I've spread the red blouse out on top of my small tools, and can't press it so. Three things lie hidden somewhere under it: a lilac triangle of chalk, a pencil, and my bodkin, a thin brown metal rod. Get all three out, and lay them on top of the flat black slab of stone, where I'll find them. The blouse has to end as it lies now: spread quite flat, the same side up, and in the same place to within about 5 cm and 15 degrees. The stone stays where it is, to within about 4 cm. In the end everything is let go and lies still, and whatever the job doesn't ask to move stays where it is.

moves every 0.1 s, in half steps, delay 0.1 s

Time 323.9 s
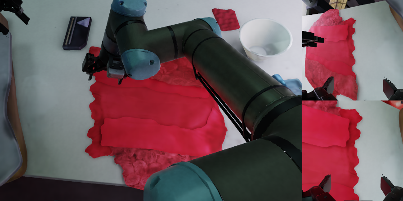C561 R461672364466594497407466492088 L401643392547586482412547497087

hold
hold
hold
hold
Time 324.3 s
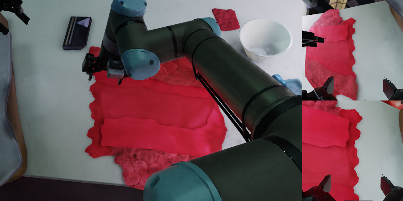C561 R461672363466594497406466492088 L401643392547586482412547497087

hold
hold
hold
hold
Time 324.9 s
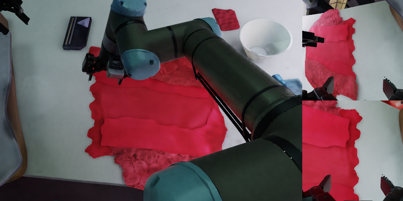C561 R461672363466594497407466492088 L401643392547586482412547497087

done
